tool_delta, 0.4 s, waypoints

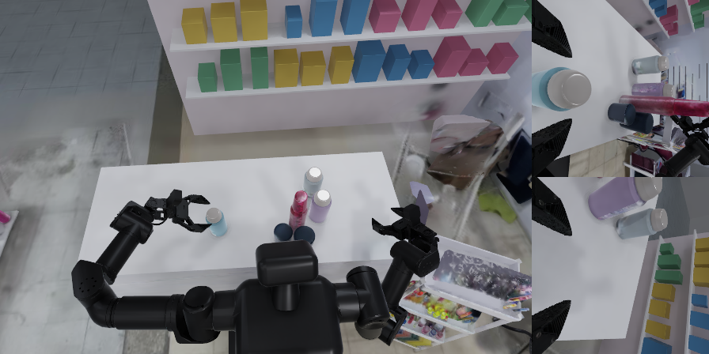R 447 1189 536, -37 57 73, 89 0 46, 95. L -236 1151 515, 83 54 14, 17 1 -99, 91. Camera 1302, -2 86 52, 100 2 0

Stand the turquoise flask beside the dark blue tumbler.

L499501508499500499453
